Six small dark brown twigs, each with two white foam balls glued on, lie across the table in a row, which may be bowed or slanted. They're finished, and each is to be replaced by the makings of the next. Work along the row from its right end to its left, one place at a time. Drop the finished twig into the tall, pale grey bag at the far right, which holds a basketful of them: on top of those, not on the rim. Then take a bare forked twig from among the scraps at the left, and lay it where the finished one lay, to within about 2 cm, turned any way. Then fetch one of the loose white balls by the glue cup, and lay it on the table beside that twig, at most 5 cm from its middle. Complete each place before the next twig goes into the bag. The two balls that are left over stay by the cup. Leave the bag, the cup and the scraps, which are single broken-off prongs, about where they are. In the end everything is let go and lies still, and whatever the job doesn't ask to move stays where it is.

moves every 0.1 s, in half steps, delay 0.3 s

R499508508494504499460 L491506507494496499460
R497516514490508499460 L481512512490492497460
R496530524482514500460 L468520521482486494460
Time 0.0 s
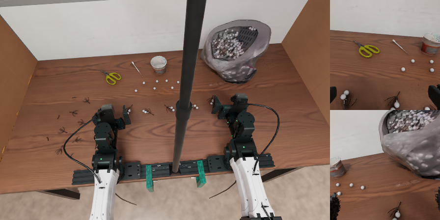C560 R569676373491510599599515507090 L444680361492516598599493510090

R499534530478520500476 L460518527478482494476
R505544539472530502487 L449520534475478492488
R506542545470536501500 L440508541475476490500
R508532549472540502500 L436506545475472490500
R509526553474540502500 L436506549475472490500
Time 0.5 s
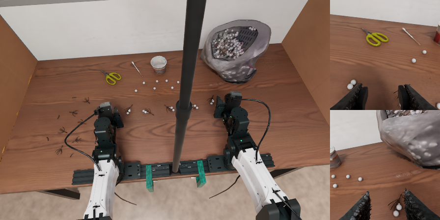C560 R566683376494522597599514503028 L439687365485530594598493518029

R507522555478540502500 L431504550477470490500
R501518554480538504500 L427502552477468490500
R497514552484534505500 L425504552479466490500
R496512550486532505500 L425506552477466490500
R494510548490528503500 L423510550477466488500
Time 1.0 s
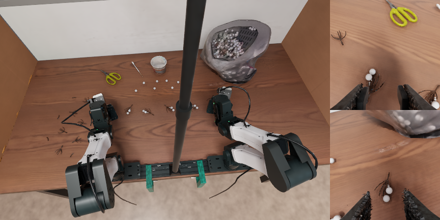C560 R565698384514550586598506480028 L428696372474555579593492536028

R492510543492526503500 L423510550477466488500
R491506539494522503500 L423510552477466488500
R491504537494520503500 L423510552477466488500
R491494529500514504500 L442500539488474495500
R492492525504512504500 L447498536492476495500
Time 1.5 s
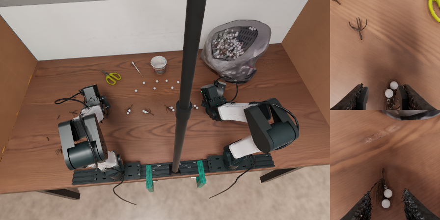C560 R565705391528564572593499464028 L415703381467575558583494556028

R492492521504510502500 L451502532488478495500
R492494521502508500500 L447504536487478493500
R492490519504506500500 L460498527494484497500
R492488517506506501500 L464494525496486500500
R495488516506504501500 L466496521494486499500
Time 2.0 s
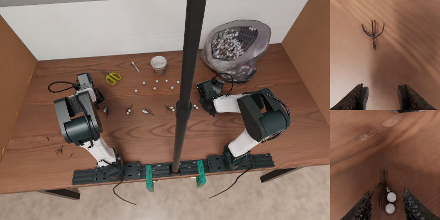C560 R565708394533568566591498458028 L406708387467585540573496568028

R495488516506504501500 L464498523494486499500
R495488516504504500500 L466498519496488500500
R493488515504504500500 L468496517496488500500
R495490514 L471496516496490500500
R497494506 L471498516496490500500
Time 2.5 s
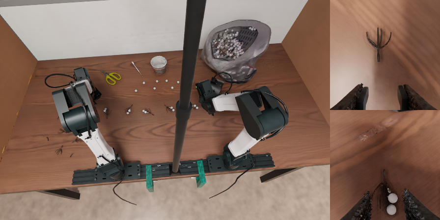C560 R564708394534568565590498456028 L401710391468589532568498573028

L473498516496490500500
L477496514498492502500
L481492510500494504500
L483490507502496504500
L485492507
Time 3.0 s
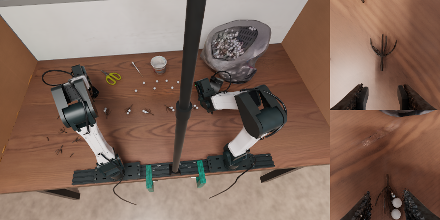C560 R564707396535567566589499455028 L399711392470591527564499577028

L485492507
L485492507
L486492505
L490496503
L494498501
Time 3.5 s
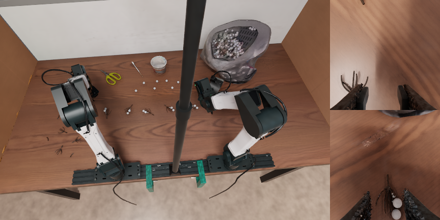C560 R564707396535567566589499455028 L398711393469591527564499577028

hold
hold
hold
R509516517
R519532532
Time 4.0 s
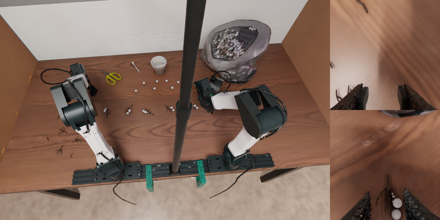C560 R564707396535567566589499455028 L396710394467591527563499578028

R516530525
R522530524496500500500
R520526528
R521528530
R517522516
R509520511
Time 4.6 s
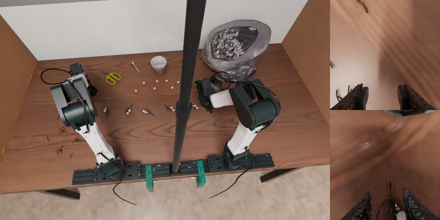C560 R565712401535567566589499454028 L396710394467591527563500578028

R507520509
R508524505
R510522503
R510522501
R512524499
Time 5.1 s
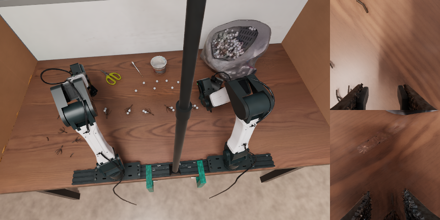C560 R567716404535567566589499454028 L396710394467591527563500578028

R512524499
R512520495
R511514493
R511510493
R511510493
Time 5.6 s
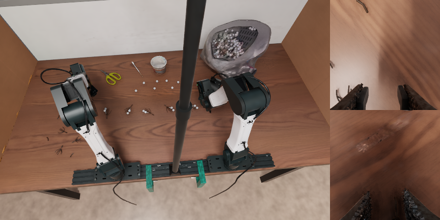C560 R567719405535566566589500454028 L396710394467591527563500578028

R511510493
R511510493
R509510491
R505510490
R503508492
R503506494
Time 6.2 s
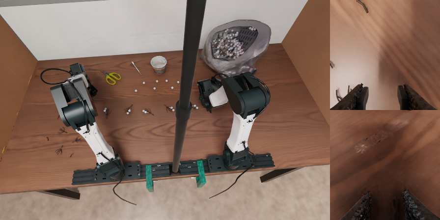C560 R568720406534566566589500454028 L396710394467591527563500578028

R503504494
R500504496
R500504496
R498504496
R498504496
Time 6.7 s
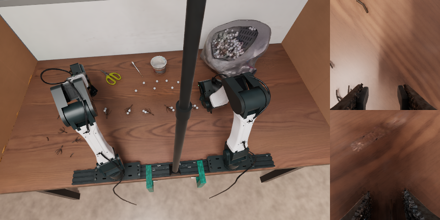C560 R568720405535567566589499454028 L396710394467591527563500578028

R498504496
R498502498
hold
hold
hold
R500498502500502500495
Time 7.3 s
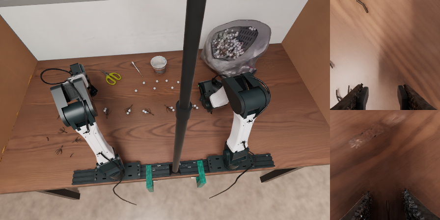C560 R568721404534567565589499454028 L396710394467591527563500578028

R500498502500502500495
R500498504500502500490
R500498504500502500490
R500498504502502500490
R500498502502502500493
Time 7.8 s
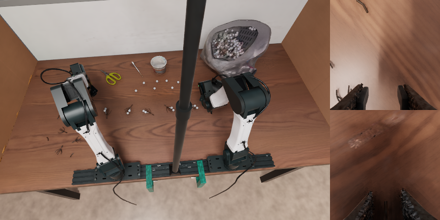C560 R569721404535567565589499454021 L396710394467591527563500578028

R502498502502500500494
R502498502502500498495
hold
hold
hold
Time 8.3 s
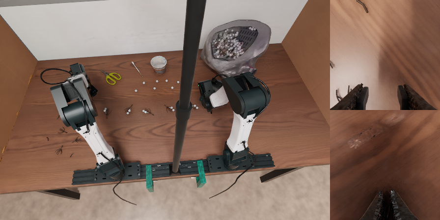C560 R569721404535568565589499454004 L396710394467591527563500578028

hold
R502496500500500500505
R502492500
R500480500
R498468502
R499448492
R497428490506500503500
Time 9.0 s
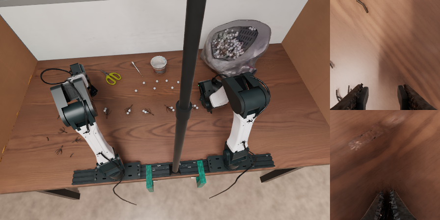C560 R569721405535567565589499453003 L396710394467591527563500578028

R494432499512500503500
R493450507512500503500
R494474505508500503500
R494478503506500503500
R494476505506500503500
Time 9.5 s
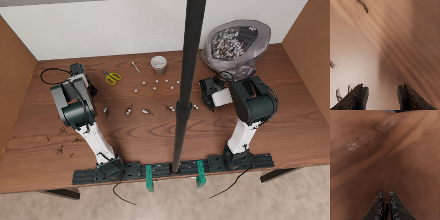C560 R570715401536569563588496453002 L396710394467591527563500578028

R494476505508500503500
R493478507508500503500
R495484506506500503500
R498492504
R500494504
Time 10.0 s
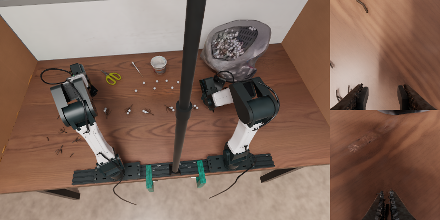C560 R569714401536568564588497454002 L396710394467591527563500578028

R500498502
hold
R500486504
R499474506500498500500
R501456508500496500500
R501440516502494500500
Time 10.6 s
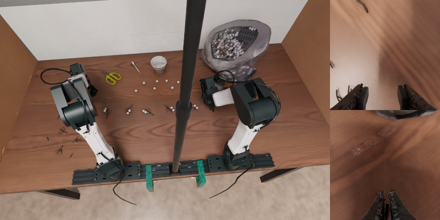C560 R569712402535568565588498453002 L396710394467591527563500578028

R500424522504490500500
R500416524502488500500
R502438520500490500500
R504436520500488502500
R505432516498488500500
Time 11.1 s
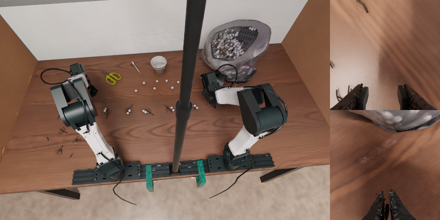C560 R569702402534567566589498455002 L396710394467591527563500578028

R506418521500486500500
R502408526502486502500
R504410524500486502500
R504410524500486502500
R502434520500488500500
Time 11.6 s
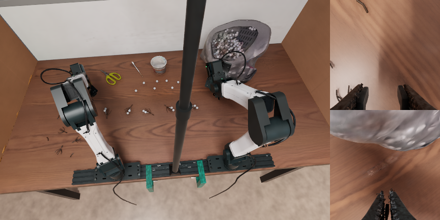C560 R570687405531567567591498460002 L396710394467591527563500578028

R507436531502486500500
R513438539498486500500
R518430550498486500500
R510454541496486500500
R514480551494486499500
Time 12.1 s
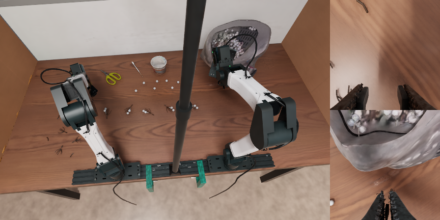C560 R571671409527567570593499464002 L396710394467591527563500578028

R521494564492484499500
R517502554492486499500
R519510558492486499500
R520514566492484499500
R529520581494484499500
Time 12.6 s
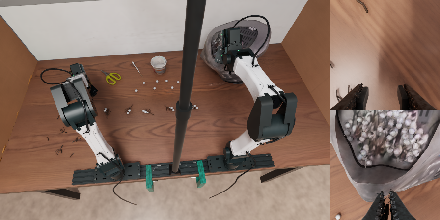C560 R575660419524565572595500468002 L396710394467591527563500578028

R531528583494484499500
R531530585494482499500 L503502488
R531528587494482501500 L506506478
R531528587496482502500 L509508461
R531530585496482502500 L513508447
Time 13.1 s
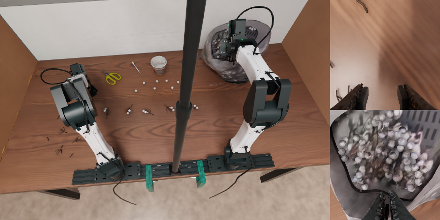C560 R580661432521566572596499473002 L396710394468591527563500578028

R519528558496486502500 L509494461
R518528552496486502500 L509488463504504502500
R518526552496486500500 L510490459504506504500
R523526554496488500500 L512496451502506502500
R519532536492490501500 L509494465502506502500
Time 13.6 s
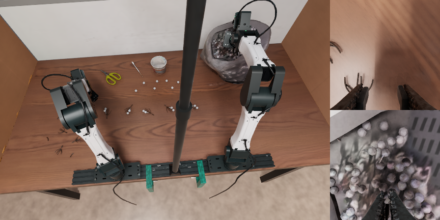C560 R586663446516566573598499479002 L398713387468592525562500579028

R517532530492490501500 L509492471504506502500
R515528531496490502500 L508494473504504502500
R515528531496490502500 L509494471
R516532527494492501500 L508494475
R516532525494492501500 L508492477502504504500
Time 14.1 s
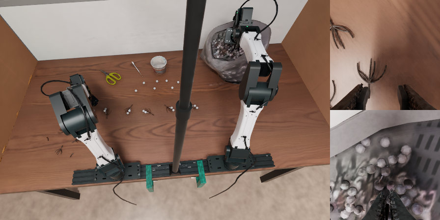C560 R588664454514566574598499482002 L399714380469592525563500578028

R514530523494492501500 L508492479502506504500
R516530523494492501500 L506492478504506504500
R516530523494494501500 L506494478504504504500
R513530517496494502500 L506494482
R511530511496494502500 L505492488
